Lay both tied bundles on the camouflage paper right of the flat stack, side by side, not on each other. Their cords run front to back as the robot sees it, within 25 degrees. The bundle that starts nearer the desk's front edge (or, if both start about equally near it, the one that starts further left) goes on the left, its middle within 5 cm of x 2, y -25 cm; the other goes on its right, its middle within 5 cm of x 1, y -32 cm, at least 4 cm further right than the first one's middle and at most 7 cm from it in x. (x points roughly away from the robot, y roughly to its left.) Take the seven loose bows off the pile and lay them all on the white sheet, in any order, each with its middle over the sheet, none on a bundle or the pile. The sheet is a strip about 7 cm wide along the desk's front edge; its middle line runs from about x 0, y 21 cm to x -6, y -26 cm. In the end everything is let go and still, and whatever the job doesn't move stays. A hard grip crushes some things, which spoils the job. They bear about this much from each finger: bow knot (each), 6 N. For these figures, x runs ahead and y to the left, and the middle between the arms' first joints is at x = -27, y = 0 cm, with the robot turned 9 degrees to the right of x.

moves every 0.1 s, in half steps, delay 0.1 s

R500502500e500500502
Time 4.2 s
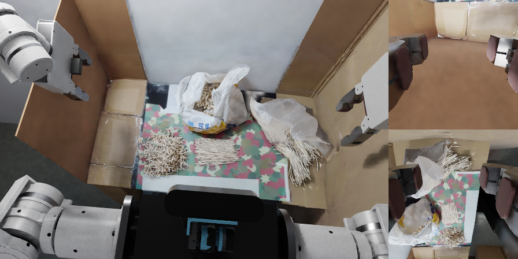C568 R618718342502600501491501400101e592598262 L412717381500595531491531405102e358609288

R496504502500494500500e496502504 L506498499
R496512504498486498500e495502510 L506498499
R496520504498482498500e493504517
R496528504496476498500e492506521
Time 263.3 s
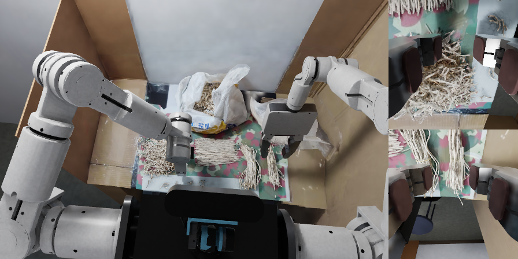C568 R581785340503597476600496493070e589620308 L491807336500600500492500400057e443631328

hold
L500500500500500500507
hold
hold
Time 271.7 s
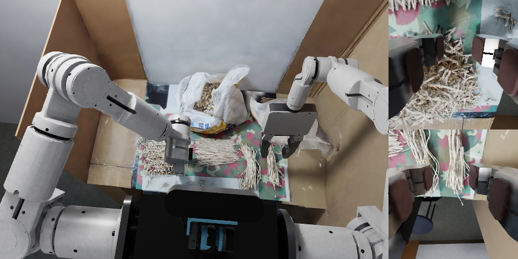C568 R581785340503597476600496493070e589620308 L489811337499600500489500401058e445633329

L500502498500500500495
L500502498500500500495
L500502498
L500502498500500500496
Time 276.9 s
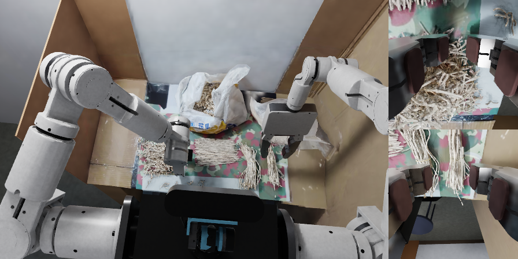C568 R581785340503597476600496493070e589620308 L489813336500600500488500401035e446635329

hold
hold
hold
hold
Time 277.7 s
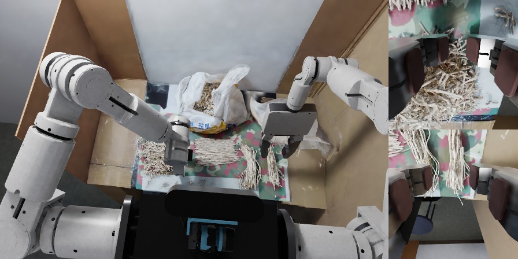C568 R581785340503597476600496493069e589620308 L489813336500600500488500401035e446635329

hold
hold
hold
hold
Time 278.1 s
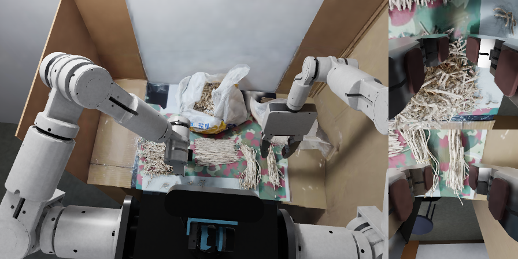C568 R581785340503597476600496493070e589620308 L489813336500600500488500401035e446635329

hold
hold
hold
hold
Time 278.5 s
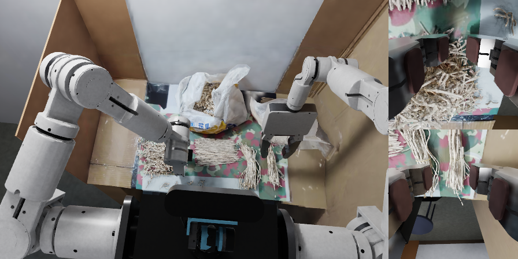C568 R581785340503597476600496493069e589620308 L489813336500600500488500401035e446635329

hold
hold
hold
hold
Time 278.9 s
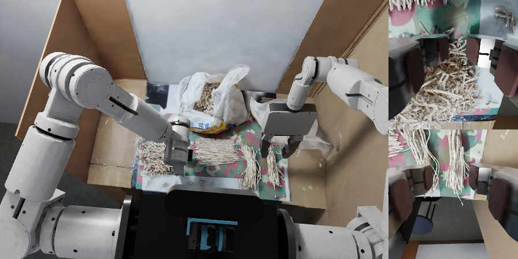C568 R581785340503597476600496493070e589620308 L489813336500600500488500401035e446635329

hold
hold
hold
hold
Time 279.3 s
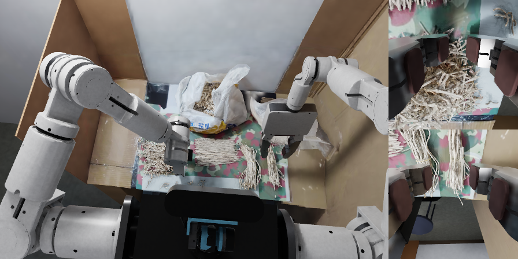C568 R581785340503597476600496493070e589620308 L489813336500600500488500401035e446635329

hold
hold
hold
hold
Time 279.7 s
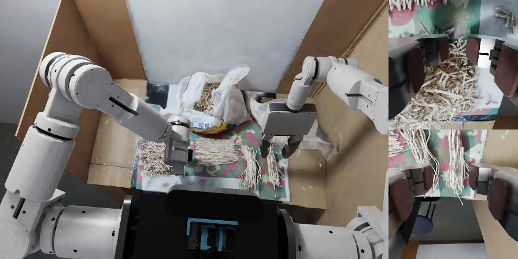C568 R581785340503597476600496493070e589620308 L489813336500600500488500401035e446635329

hold
hold
hold
hold
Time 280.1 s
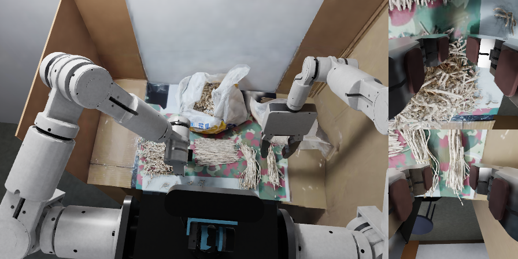C568 R581785340503597476600496493069e589620308 L489813336500600500488500401035e446635329

hold
hold
hold
hold
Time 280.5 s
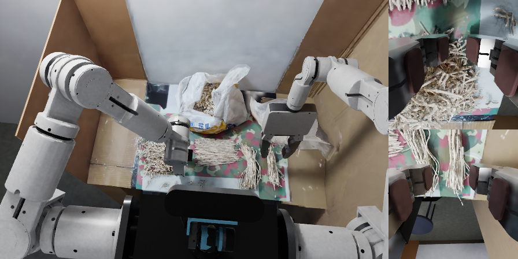C568 R581785340503597476600496493070e589620308 L489813336500600500488500401035e446635329

hold
hold
hold
hold
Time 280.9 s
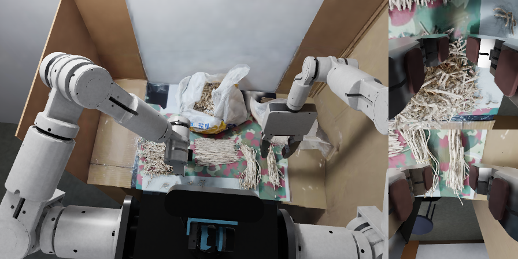C568 R581785340503597476600496493070e589620308 L489813336500600500488500401035e446635329

hold
hold
L500496500
L500494500
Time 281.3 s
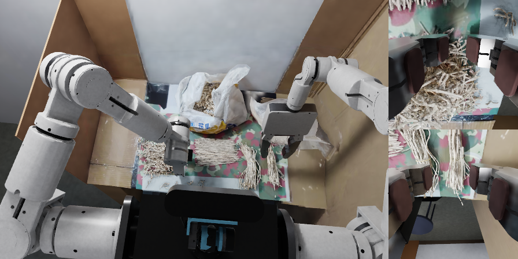C568 R581785340503597476600496493069e589620308 L489813336500600500488500401035e446634329

L502482500
L502470500
L504466500
L504466500
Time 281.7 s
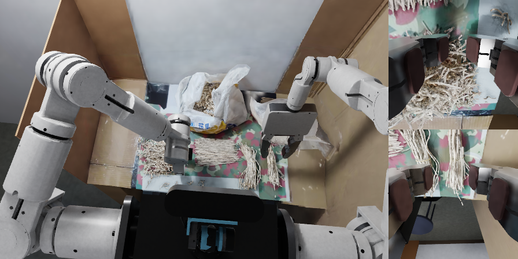C568 R581785340503597476600496493070e589620308 L489808336499600500489500401035e443632328

L504478502
L502488502
L500496500
hold
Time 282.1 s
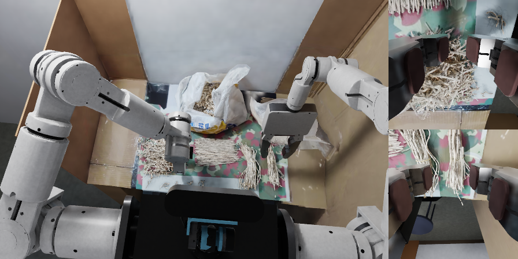C568 R581785340503597476600496493069e589620308 L490805336500600500489500401035e442630328

hold
hold
hold
hold
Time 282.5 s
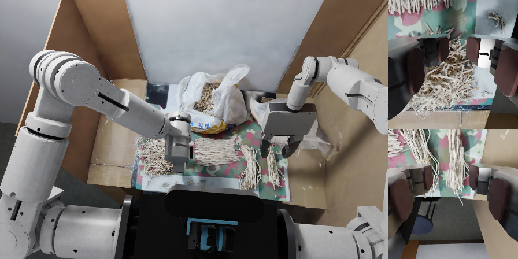C568 R581785340503597476600496493070e589620308 L490805336500600500489500401035e442630328

hold
hold
hold
hold
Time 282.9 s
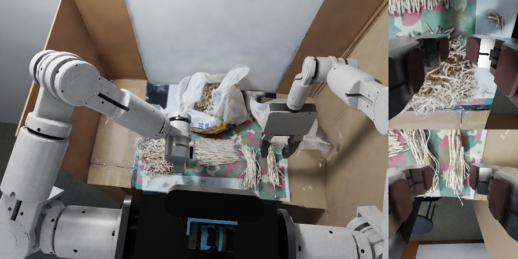C568 R581785340503597476600496493070e589620308 L490805336500600500489500401035e442630328

hold
hold
hold
hold
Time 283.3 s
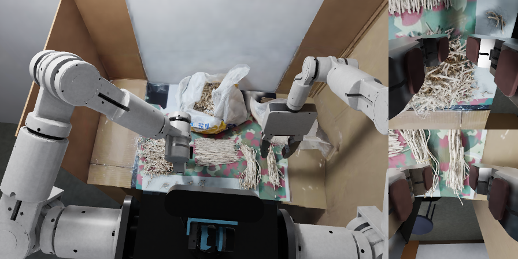C568 R581785340503597476600496493070e589620308 L490805336500600500489500401035e442630328

hold
hold
hold
hold
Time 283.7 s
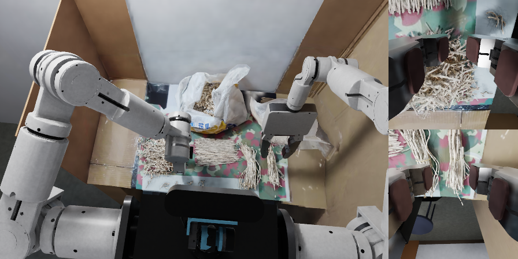C568 R581785340503597476600496493070e589620308 L490805336500600500489500401035e442630328

hold
hold
hold
hold
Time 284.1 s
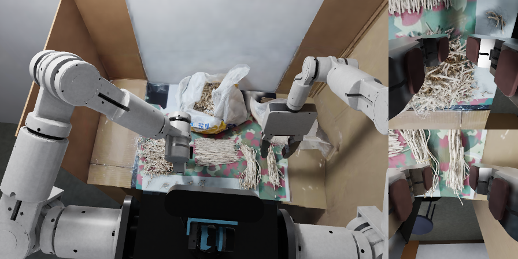C568 R581785340503597476600496493070e589620308 L490805336500600500489500401035e442630328

hold
hold
hold
hold
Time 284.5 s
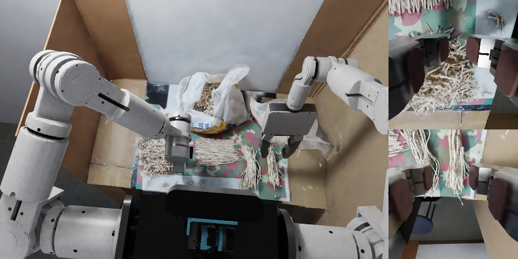C568 R581785340503597476600496493070e589620308 L490805336499600500489500401035e442630328

hold
hold
hold
hold
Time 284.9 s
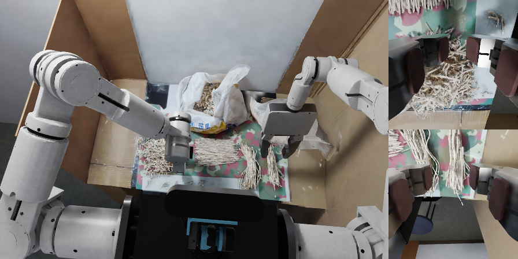C568 R581785340503597476600496493070e589620308 L490805336499600500489500401035e442630328

hold
hold
hold
hold
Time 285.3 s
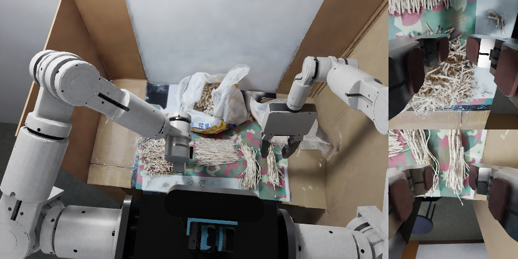C568 R581785340503597476600496493070e589620308 L490805336499600500489500401035e442630328

hold
hold
hold
hold
